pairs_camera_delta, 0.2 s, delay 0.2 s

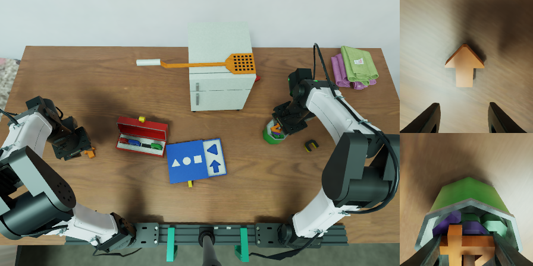R 289 -21 783, -1 35 94, 42 85 -31, 37. L -396 60 750, 0 36 93, 87 -46 18, 39. Camera 794, 1 -34 -94

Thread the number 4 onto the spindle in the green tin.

R: position x=+0 y=+3 z=+1 rotation rx=-0.7 ry=+0.0 rz=+0.1 grip=+11 | L: position x=-1 y=+7 z=+17 rotation rx=-0.9 ry=+0.4 rz=+0.2 grip=+1
